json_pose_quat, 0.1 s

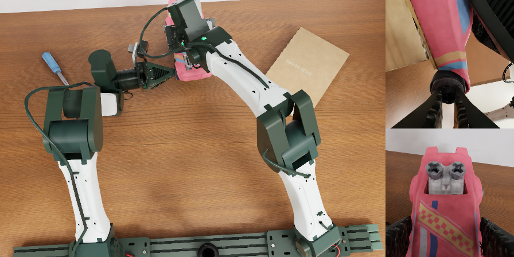R 557 21 150, 71 9 -70, 13 -99 1, 80. L 462 78 98, 14 -99 -2, -29 -6 95, 18. Camera 16 28 886, 33 -1 -94, -5 -100 -1
{"right": {"position": [0.557, 0.021, 0.150], "rotation": [0.022, -0.919, -0.063, -0.388], "gripper": 0.080}, "left": {"position": [0.462, 0.078, 0.098], "rotation": [0.681, 0.713, -0.058, 0.154], "gripper": 0.018}}

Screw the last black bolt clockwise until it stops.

{"right": {"position": [0.554, 0.022, 0.138], "rotation": [0.020, -0.923, -0.067, -0.378], "gripper": 0.074}, "left": {"position": [0.461, 0.077, 0.097], "rotation": [0.626, 0.681, -0.221, 0.310], "gripper": 0.015}}
